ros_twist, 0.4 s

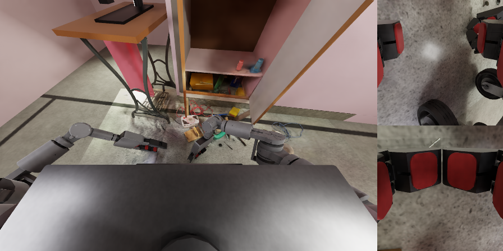R 390 -40 9, -23 26 -94, -62 70 35, 1. L 426 223 158, 6 -69 -73, -6 -73 68, 106. Base. Camera 139 1 931, 54 0 -84, 0 -100 0

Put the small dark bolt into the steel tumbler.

right_twist: {linear: {x: 0.000, y: 0.001, z: 0.070}, angular: {x: 0.00, y: 0.00, z: 0.00}}
right_gripper: {position: 0.000}
left_twist: {linear: {x: 0.000, y: 0.000, z: 0.000}, angular: {x: 0.00, y: 0.00, z: 0.00}}
left_gripper: {position: 0.106}
cmd_vel: {linear: {x: 0.000, y: 0.000}, angular: {z: 0.000}}
